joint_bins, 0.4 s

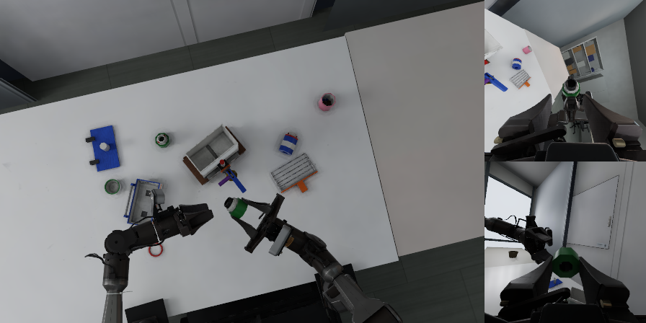R joints 29 72 -27 -25 -65 12, 284 -69 353, 62 71 33, 71 -69 13, 45. L joints -14 86 -71 -85 68 29, 302 18 364, 15 -98 -17, -37 -21 90, 56. Camera 237 -64 1499, 15 -3 -99, -22 -98 0

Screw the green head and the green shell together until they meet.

129 129 128 130 126 49 0 146 131 145 127 118 169 177
